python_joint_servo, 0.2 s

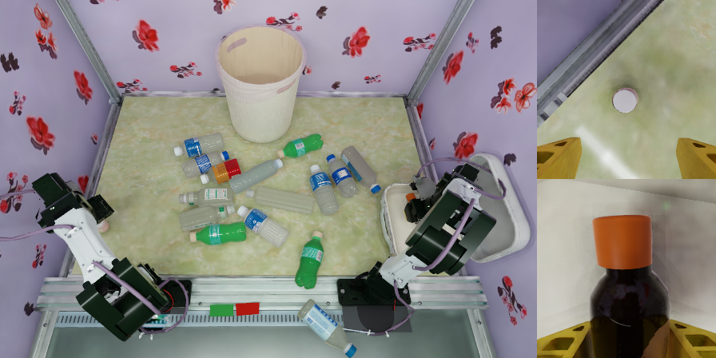R joints -41 89 51 -44 -7 -50, 222 -477 36, 17 -1 -98, 16 -99 3, 41. L joints 44 59 46 -50 1 1, 177 473 128, 33 30 -89, 68 -73 1, 59. Camera -165 0 946, 49 -1 -87, -1 -100 1
right.servo_j([-0.717, 1.559, 0.890, -0.762, -0.117, -0.876])
right.gripper.move(0.041)
left.servo_j([0.772, 1.031, 0.804, -0.880, 0.019, 0.011])
left.gripper.move(0.059)

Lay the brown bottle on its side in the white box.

right.servo_j([-0.720, 1.565, 0.890, -0.786, -0.130, -0.885])
right.gripper.move(0.000)
left.servo_j([0.776, 1.049, 0.802, -0.891, 0.007, 0.001])
left.gripper.move(0.060)
